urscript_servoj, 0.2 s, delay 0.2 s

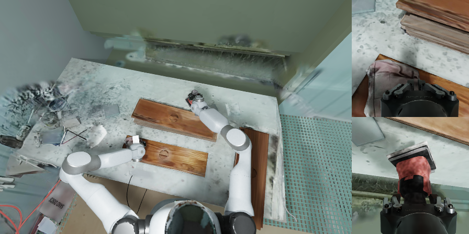R joints -156 -79 88 46 -49 13 -27, 861 -140 210, 78 0 -63, 0 100 0, 64. L joints 150 40 -70 -103 -135 -4 -41, 535 276 56, 52 8 -85, 14 -99 -1, 10. Camera 55 40 1355, 47 -2 -88, -3 -100 1
servoj([-2.7263, -1.3781, 1.5329, 0.7966, -0.8594, 0.2194, -0.4740]) # right
rq_move(95) # right
servoj([2.6136, 0.7049, -1.2263, -1.7968, -2.3569, -0.0680, -0.7163]) # left
rq_move(229) # left

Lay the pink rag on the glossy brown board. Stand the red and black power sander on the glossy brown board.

servoj([-2.7221, -1.3925, 1.5375, 0.7549, -0.8608, 0.2136, -0.4823]) # right
rq_move(198) # right
servoj([2.6100, 0.7036, -1.2305, -1.7948, -2.3596, -0.0740, -0.7154]) # left
rq_move(255) # left
